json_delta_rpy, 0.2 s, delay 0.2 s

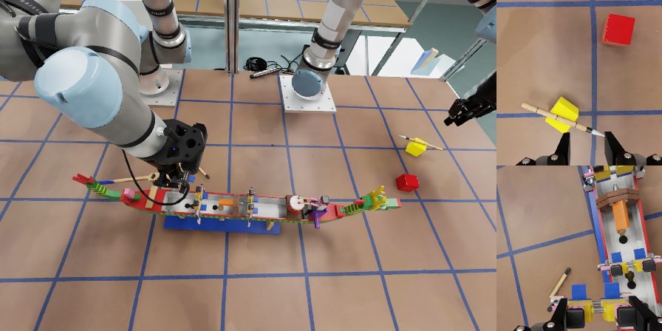R 562 -102 244, -18 17 -97, 96 -20 -21, 57. L 356 748 220, 0 0 -100, 1 -100 0, 33. Camera 816 17 706, -50 7 -86, 2 100 6

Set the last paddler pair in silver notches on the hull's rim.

{"right": {"position": {"x": 2.1, "y": -4.9, "z": -2.1}, "rotation": {"roll": 0.4, "pitch": -1.4, "yaw": 0.6}, "grip": 0.18}, "left": {"grip": 0.38}}
